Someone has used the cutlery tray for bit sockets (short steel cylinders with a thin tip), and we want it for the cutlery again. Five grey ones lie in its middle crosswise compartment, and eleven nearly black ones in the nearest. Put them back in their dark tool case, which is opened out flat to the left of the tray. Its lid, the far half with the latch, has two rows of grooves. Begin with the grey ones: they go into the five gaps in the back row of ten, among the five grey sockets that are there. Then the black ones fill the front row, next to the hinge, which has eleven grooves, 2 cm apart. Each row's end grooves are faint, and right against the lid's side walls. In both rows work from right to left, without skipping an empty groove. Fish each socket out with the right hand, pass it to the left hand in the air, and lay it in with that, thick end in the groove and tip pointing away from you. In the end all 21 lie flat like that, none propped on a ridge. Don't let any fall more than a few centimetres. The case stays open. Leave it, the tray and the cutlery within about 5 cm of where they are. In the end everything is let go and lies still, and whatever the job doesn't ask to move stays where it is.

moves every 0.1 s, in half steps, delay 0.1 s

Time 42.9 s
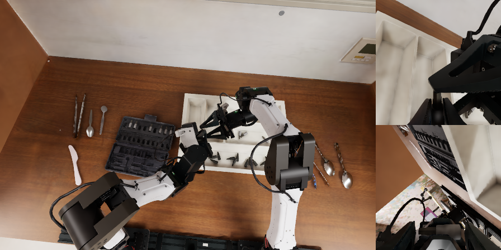C565 R516678327412541477547576455044 L518679328534535587583445489011

R548494512512496496500 L470514500493504505500
R565508515523494491500 L458516506485506512500
R577522518534490483495 L453516508478510517500
R580532511537486477495 L455508510476514517500
R576528508541480472490 L462500515474516516500
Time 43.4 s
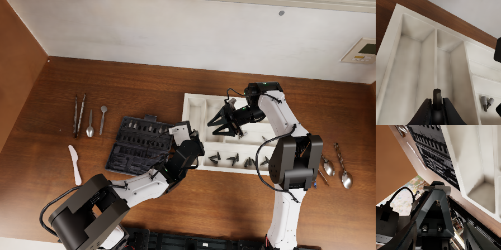C565 R524676328415548478552577464041 L510685328532548582587452494011

R577522506542478470490 L471488522478518513500
R580520507544478470490 L477480525479520511500
R582522509542478468493 L475482526478520513500
R584526507540476466500 L473484526478522513500
R583532503536474465500 L474484530480522513500
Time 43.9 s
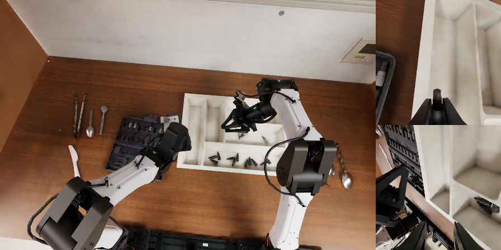C565 R537678330428567484569572492025 L498689331527571565594465499011

R585538499531474463500 L472492528478522515500
R586540496529474464500 L471504526474522518500
R588542492525474462500 L469514526472520520500
R590542492523472461500 L468514529474520520500
R590544492521472459500 L466514531474520520500
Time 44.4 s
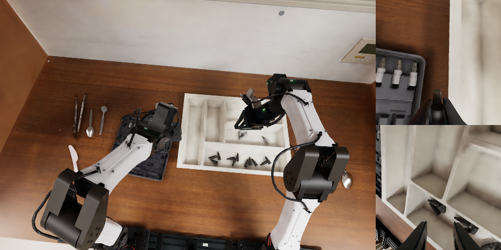C565 R550681332446584493582554519024 L489689334522586546597477496011

R589544490520472457500 L464514529474520520500
R591546488516472455500 L462516531474520520500
R591544488514472456500 L462518529474520520500
R593546487512472454500 L460520532474518520500
R593548485508472453500 L460524530472518520500
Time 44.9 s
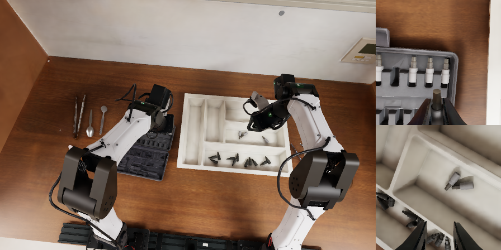C565 R564685334470595503587526541024 L480692338512596524599490489011

R589548484504474453500 L464524529476516519500
R582546483500476458500 L467522527482514517500
R568538481497482466500 L475518522488510514500
R560536480495486475500 L476518517491508511500
R552534483493490481500 L476518515493504509500
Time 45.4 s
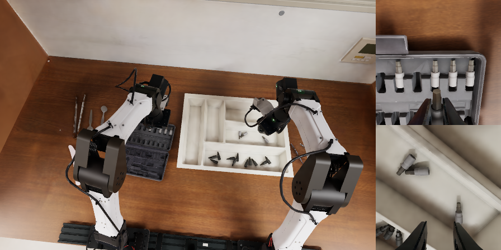C565 R575690334492599508583502555024 L475695342505600508598497482011

R546534482494492485500 L475520511493504507500
R540536482494494487500 L477520511495502507500
R534534479492496489500 L483516508495502507500
R530532480491498493500 L487516508497500505500
R528534480491500495500 L487518508
